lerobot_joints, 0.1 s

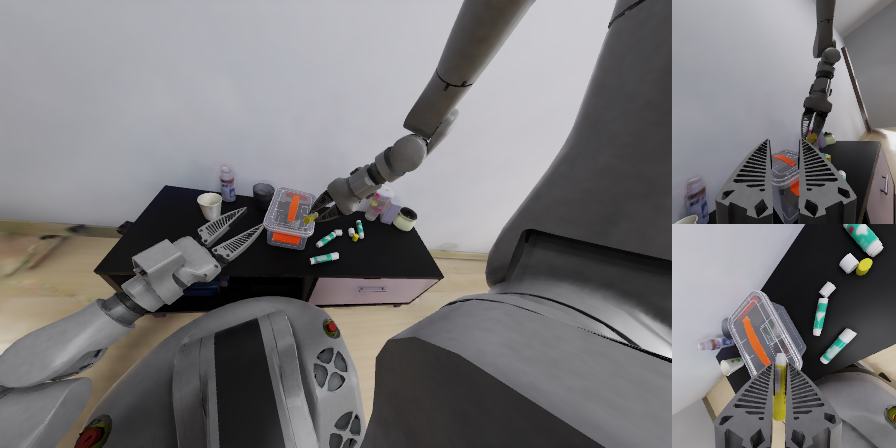R joints 101 4 149 -127 -143 -38 27, 440 -263 468, 38 32 -87, -76 -44 -49, 19. L joints 75 18 9 -117 -11 -17 -43, 405 -60 509, 49 -85 19, -83 -52 -20, 50. Base. Head -32 48. Camera 44 -7 873, 56 -50 -66, -43 -86 28
{"right_j1.pos": 100.9, "right_j2.pos": 4.0, "right_j3.pos": 149.1, "right_j4.pos": -127.1, "right_j5.pos": -143.3, "right_j6.pos": -37.5, "right_j7.pos": 27.4, "right_grip.pos": 16, "left_j1.pos": 75.3, "left_j2.pos": 17.8, "left_j3.pos": 8.8, "left_j4.pos": -117.0, "left_j5.pos": -11.0, "left_j6.pos": -17.2, "left_j7.pos": -42.9, "left_grip.pos": 42, "forward.pos": 0.0, "left.pos": 0.0, "turn_left.pos": 0.0, "pan.pos": -31.5, "tilt.pos": 47.6}

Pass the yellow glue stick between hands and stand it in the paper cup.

{"right_j1.pos": 101.7, "right_j2.pos": 3.7, "right_j3.pos": 149.2, "right_j4.pos": -127.2, "right_j5.pos": -140.0, "right_j6.pos": -40.0, "right_j7.pos": 26.1, "right_grip.pos": 0, "left_j1.pos": 72.3, "left_j2.pos": 17.7, "left_j3.pos": 10.1, "left_j4.pos": -114.9, "left_j5.pos": -11.5, "left_j6.pos": -17.7, "left_j7.pos": -44.4, "left_grip.pos": 42, "forward.pos": 0.0, "left.pos": 0.0, "turn_left.pos": 0.0, "pan.pos": -31.5, "tilt.pos": 47.5}
